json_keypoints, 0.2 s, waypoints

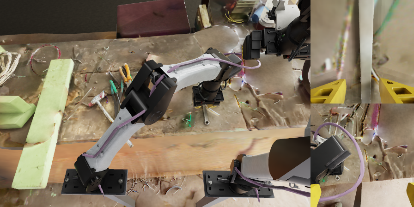R 276 -276 301, 44 -1 -90, -1 -100 1, 94. L 284 -151 17, 1 1 -100, 5 -100 -1, 36. Camera -120 -2 710, 51 5 -86, 2 -100 -4
{"right": {"points": [222.8, -274.8, 408.2, 276.2, -218.8, 300.2, 275.2, -333.1, 300.9]}, "left": {"points": [283.3, -152.9, 136.6, 285.7, -179.3, 16.2, 283.1, -123.3, 16.9]}}

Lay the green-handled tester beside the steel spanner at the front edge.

{"left": {"points": [284.8, -149.6, 174.3, 287.2, -177.4, 54.2, 284.3, -120.8, 54.4]}}
